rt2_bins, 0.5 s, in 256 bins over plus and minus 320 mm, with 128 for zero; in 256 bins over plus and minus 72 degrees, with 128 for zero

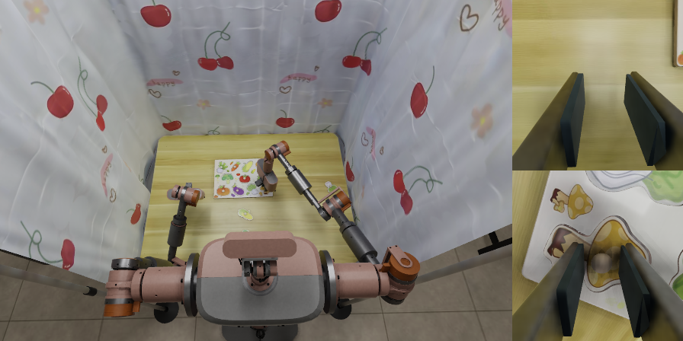R 521 -42 21, -5 4 -100, 90 43 -2, 22. L 448 308 90, 34 0 -94, 0 -100 0, 25. Camera -122 6 1382, 48 0 -88, -2 -100 -1

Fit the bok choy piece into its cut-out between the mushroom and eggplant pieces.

0 128 128 135 128 128 128 167 128 128 128 128 128 128 170
